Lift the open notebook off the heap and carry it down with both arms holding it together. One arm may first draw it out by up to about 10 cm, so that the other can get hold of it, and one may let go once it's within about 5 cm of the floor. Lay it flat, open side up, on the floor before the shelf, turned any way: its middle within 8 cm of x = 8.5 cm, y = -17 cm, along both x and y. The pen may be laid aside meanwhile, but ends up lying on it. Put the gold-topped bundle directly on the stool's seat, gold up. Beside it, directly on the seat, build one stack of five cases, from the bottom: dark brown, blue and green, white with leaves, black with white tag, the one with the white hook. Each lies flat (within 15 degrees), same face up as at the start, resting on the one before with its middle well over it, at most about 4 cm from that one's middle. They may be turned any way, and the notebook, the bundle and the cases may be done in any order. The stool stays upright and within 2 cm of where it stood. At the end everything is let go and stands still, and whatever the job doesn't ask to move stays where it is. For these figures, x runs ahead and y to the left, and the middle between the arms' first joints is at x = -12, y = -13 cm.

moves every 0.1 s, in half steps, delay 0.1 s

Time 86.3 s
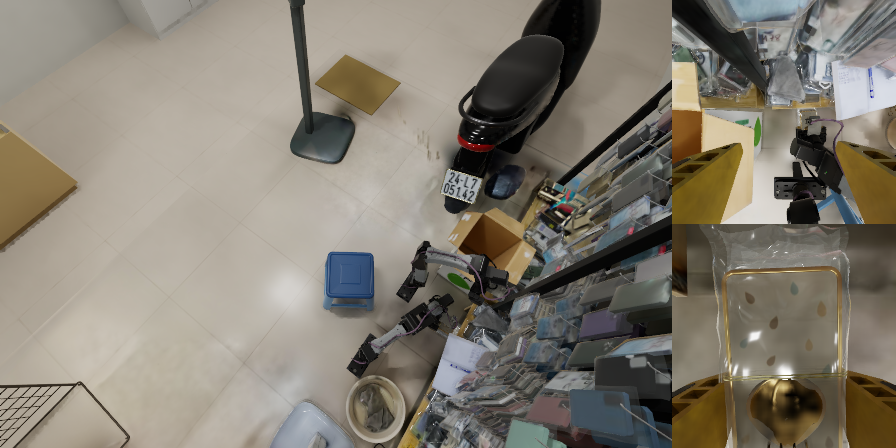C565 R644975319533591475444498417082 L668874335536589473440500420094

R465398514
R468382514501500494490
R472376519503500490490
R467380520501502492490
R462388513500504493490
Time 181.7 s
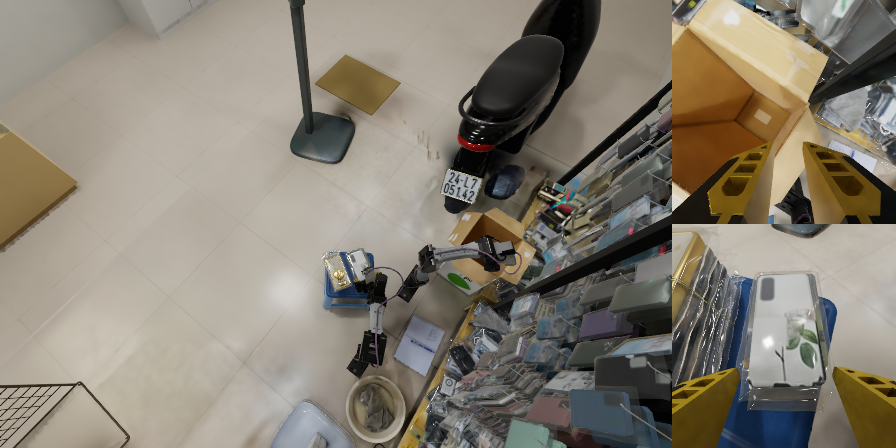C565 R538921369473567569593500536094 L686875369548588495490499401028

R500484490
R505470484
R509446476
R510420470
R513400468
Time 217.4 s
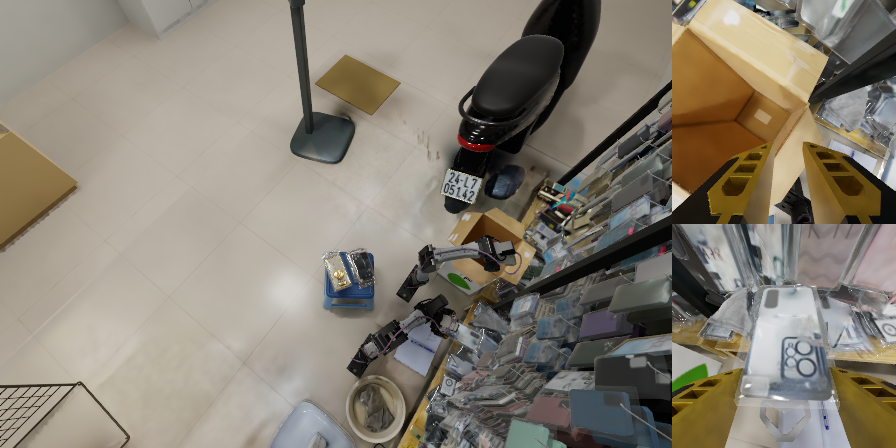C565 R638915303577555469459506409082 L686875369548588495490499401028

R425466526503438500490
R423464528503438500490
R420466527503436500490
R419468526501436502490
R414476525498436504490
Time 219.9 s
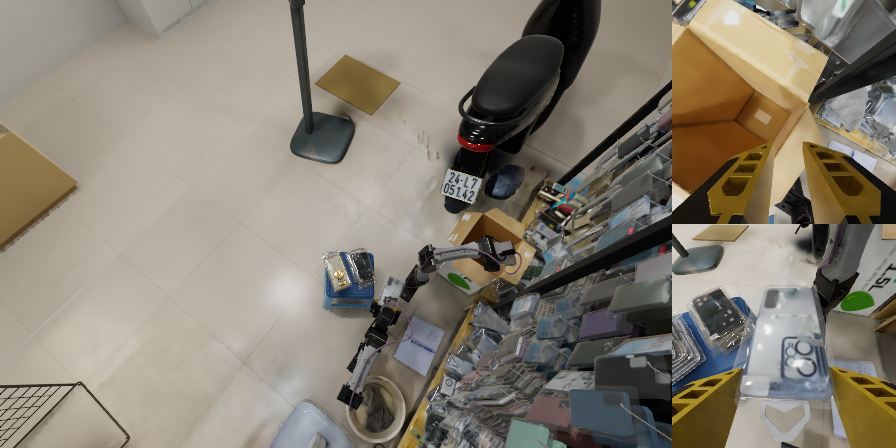C565 R560901333524564573594502467082 L686875369548588495490499401028

R440468600519438496490
R442466603522438496490
R441464604522436496490
R438462604523436498490
R437462602523434498490
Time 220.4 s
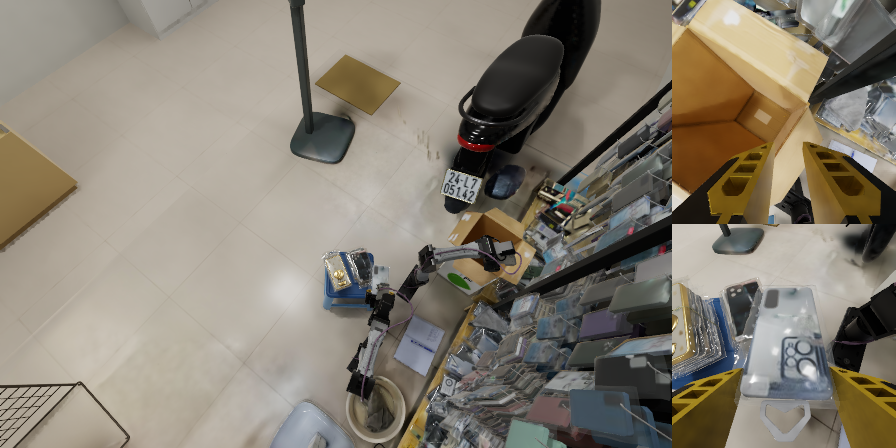C565 R552905349501567575600503497082 L686875369548588495490499401028

R436464601524434499490
R434460599524434499490
R437474590524436499490
R438486581523440500490
R450508553521454502490
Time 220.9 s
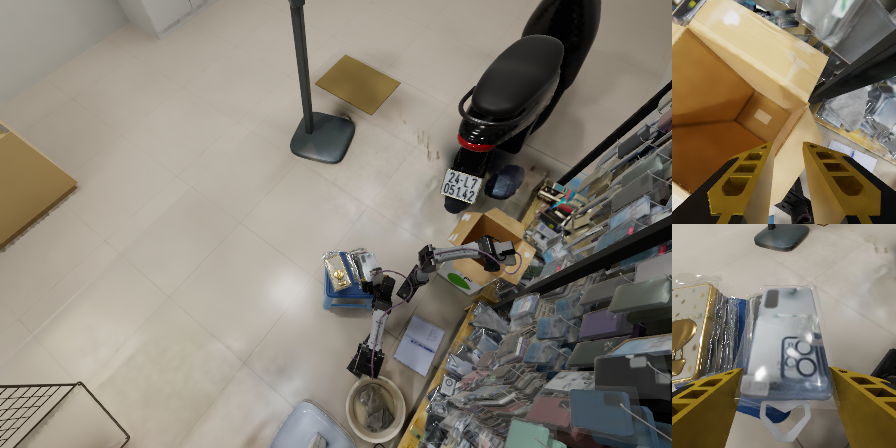C565 R545907366478566572596503527082 L686875369548588495490499401028

R460522533520466503490
R468520517521476504490
R472526509516480505490
R472524506514482505490
R475518506514484505490
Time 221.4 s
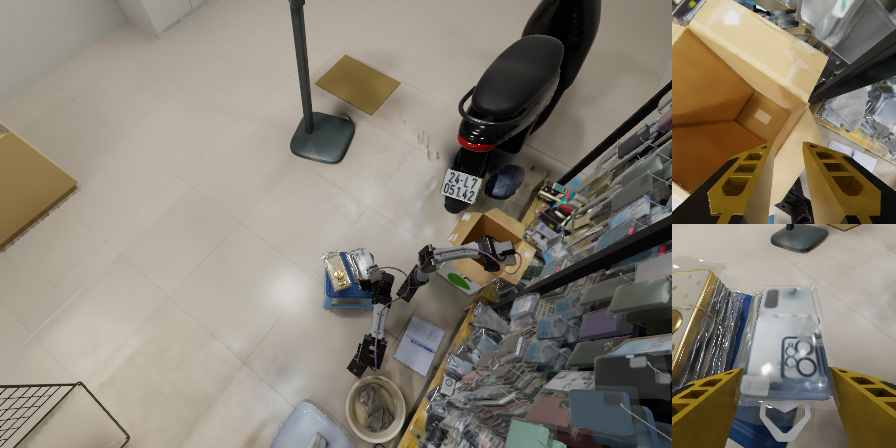C565 R543914370473563572594500535082 L686875369548588495490499401028

R475512504512484506490
R473508500508486507490
R473506498506486508490
R474506495506486508490
R474506495503486508490
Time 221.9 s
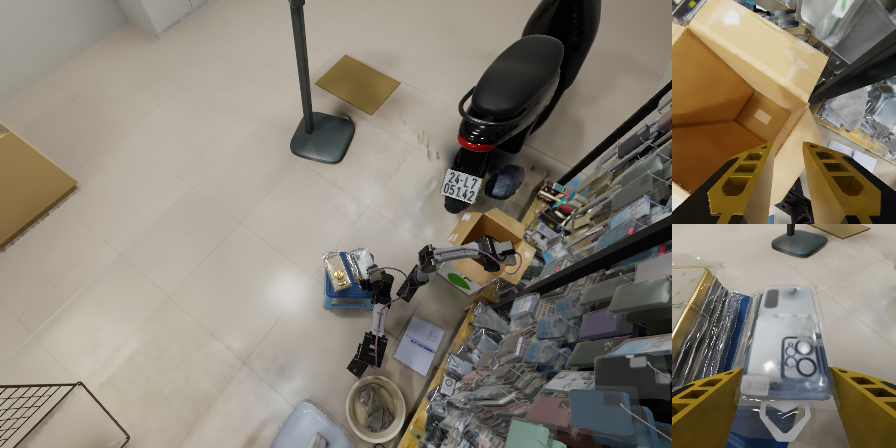C565 R543915371473561574593499536082 L686875369548588495490499401028

R474506495503486508490
R475504494503488508514
R481502494502490506514
R488500497502492503510
R496494501
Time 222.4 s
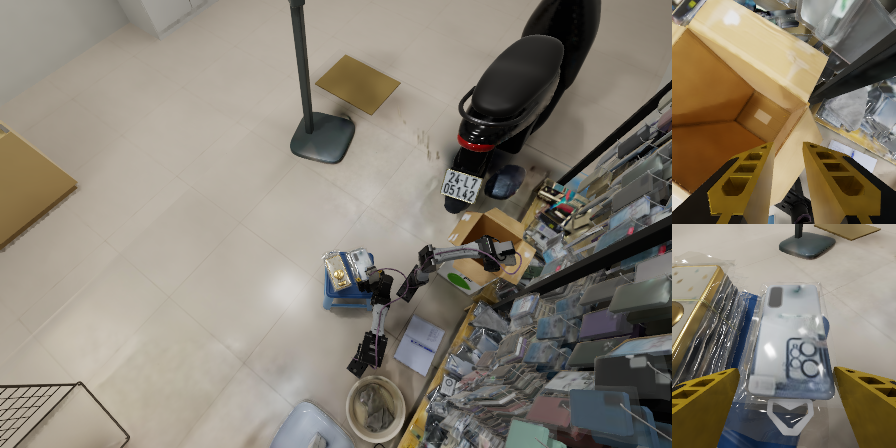C565 R540916370466559573591501541094 L686875369548588495490499401028

R502482496
R507468490
R511450482
R513428478
R519412476
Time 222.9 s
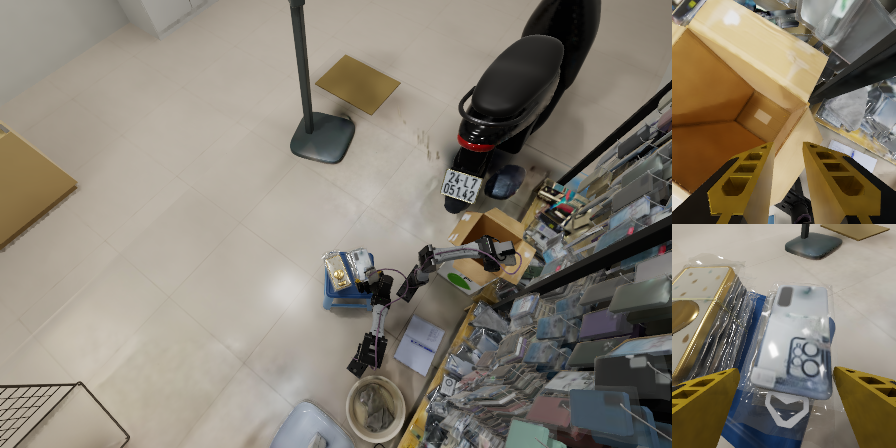C565 R539913368464559572590502543094 L686875369548588495490499401028

R521410472
R518420464
R516424461
R513426458494502502500
R513426458494502502500
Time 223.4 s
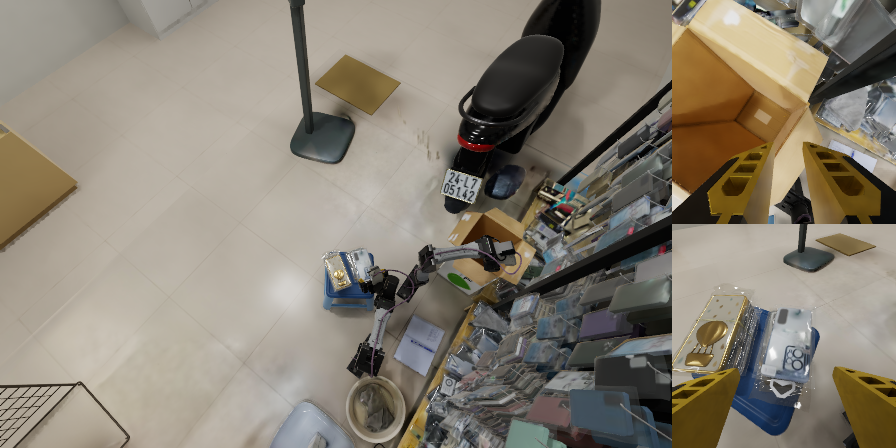C565 R543897364465557574590500543094 L686875369548588495490499401028

R509446466
R504470475
R500488480
R502490486
R504488489
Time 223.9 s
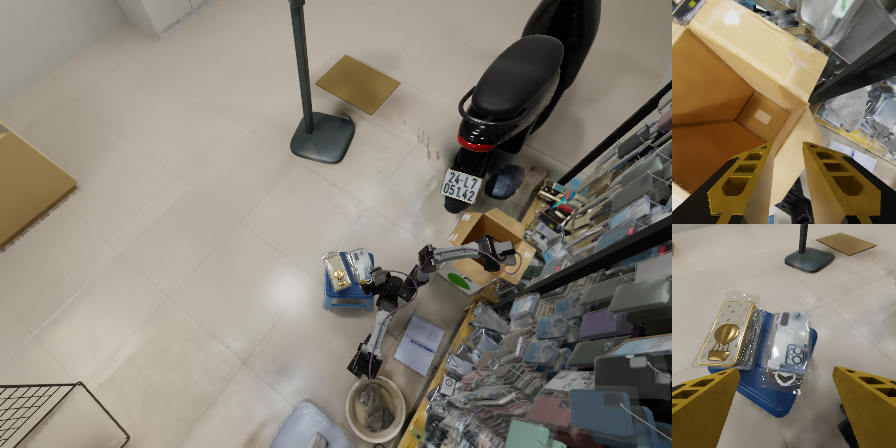C565 R543892361464558573590502543094 L686875369548588495490499401028

R506484491
R505484494
R505484496
R502492499
hold
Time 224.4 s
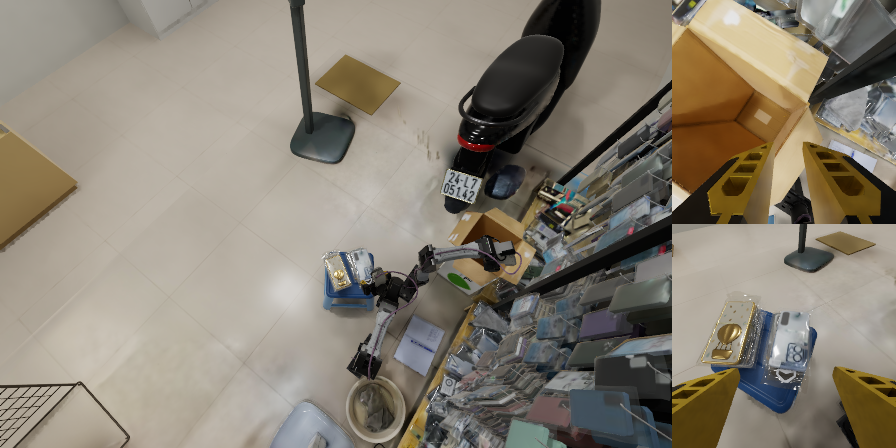C565 R544890360465558573591502542094 L686875369548588495490499401028

hold
hold
hold
hold
hold
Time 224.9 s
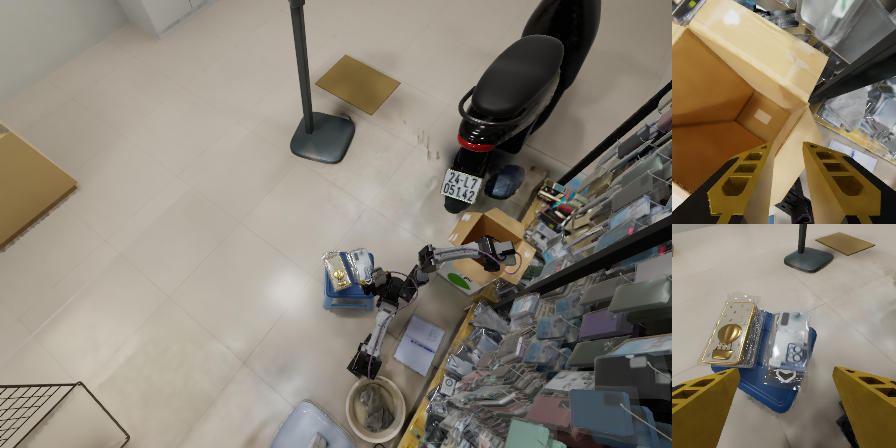C565 R544890360465558573591502542094 L686875369548588495490499401028

hold
hold
hold
hold
hold
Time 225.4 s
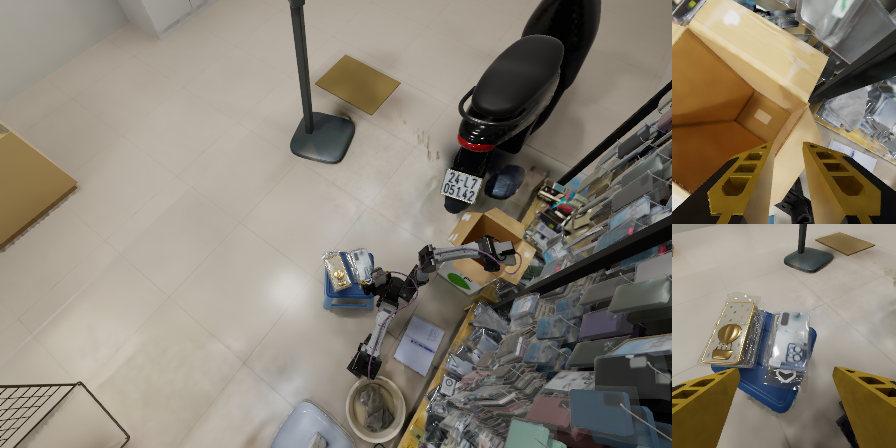C565 R544890360465558573591502542094 L686875369548588495490499401028

hold
hold
hold
hold
hold
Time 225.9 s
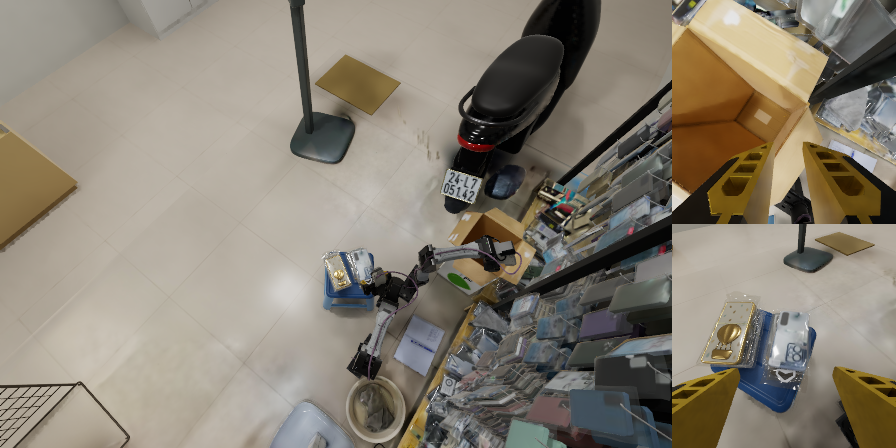C565 R544890360465558573591501542094 L686875369548588495490499401028

done
